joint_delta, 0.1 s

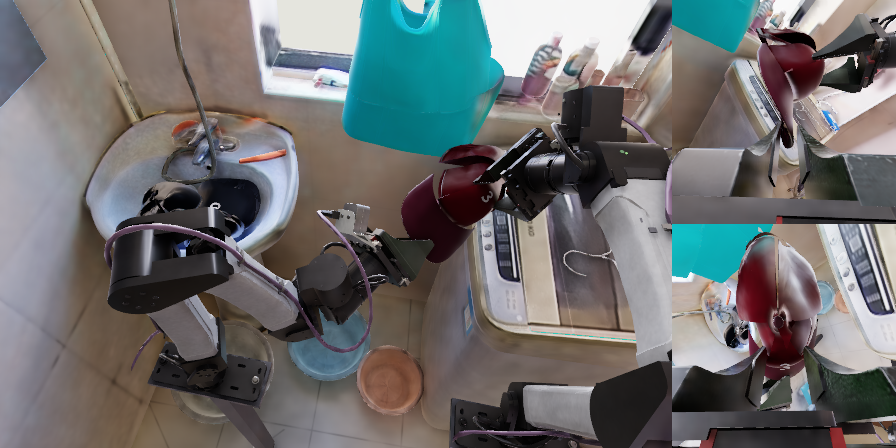R joints 8 73 79 -55 -11 48, 306 -166 752, 60 29 -74, -38 -72 -58, 49. L joints -67 89 23 77 -33 -35, 225 -65 686, 83 -54 16, -50 -58 65, 21. Camera -200 -7 1288, 58 12 -80, 19 -98 0

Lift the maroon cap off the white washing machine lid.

R500500500500500500459 L508500515483522490479
